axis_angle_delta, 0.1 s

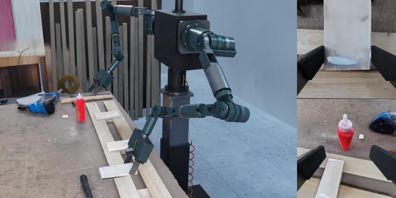R 449 -414 183, 70 12 -71, 17 -98 1, 80. L 423 382 87, 43 -1 -90, 1 -100 2, 75. Base. Head 0 55. Camera 749 1635 878, -29 -89 -34, -95 31 0

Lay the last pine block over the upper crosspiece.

right position: 0.0 -0.1 0.0; rotation: -0.66 0.59 -0.45 0.1
left position: -1.9 2.4 0.1; rotation: 0.60 0.65 -0.47 0.2; gripper: 6.3
head: 0.0 -0.1
